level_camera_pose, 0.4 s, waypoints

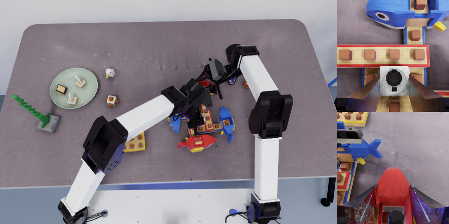R 123 788 462, -80 59 -11, -14 -1 99, 40. L 127 817 337, 48 88 7, 15 0 -99, 31. Camera 866, 1 91 41, 100 -1 0
R531697365420559489486499599040 L532704334548588507515500401031

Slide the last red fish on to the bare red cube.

R532698361421560489486500599000 L528710333539592505517498402000
